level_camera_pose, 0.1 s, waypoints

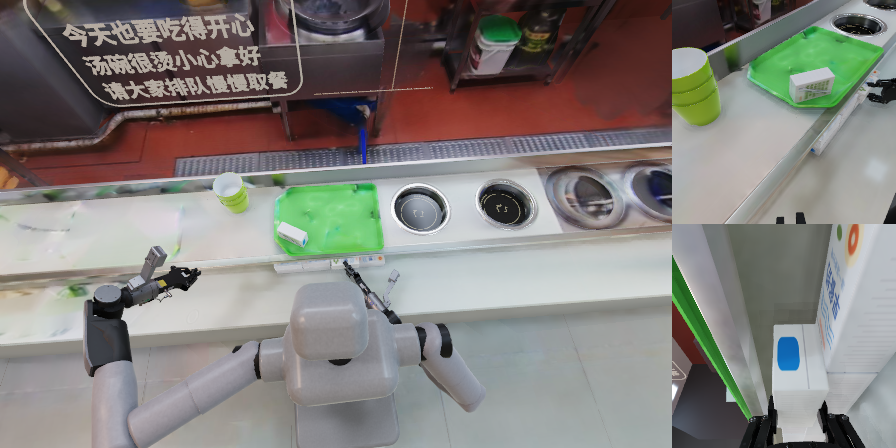R 15 1263 470, -59 -1 81, -1 100 0, 35. L -468 1064 379, 54 64 55, 72 0 -70, 10. Camera 1322, -2 89 46, 100 2 0
R504816367441499581499600500035 L383766345554564555572500430010

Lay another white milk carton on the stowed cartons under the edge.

R504816367441500581500600500053
